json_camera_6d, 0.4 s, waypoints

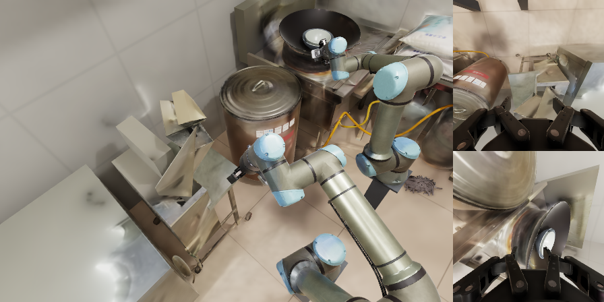R 545 -559 1535, 8 -23 97, -22 -95 -21, 57. L 52 74 985, -21 28 94, -72 60 -34, 87. Camera 1952, -13 -61 -78
{"right": {"position": [0.545, -0.559, 1.535], "rotation": [-0.971, 0.202, 0.128, -0.225, -0.952, -0.209], "gripper": 0.057}, "left": {"position": [0.052, 0.074, 0.985], "rotation": [0.658, 0.749, -0.074, -0.723, 0.601, -0.342], "gripper": 0.087}}

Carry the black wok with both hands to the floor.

{"right": {"position": [0.541, -0.594, 1.589], "rotation": [-0.967, -0.192, 0.170, 0.148, -0.959, -0.242], "gripper": 0.057}, "left": {"position": [0.052, 0.074, 0.985], "rotation": [0.658, 0.749, -0.074, -0.723, 0.601, -0.342], "gripper": 0.087}}
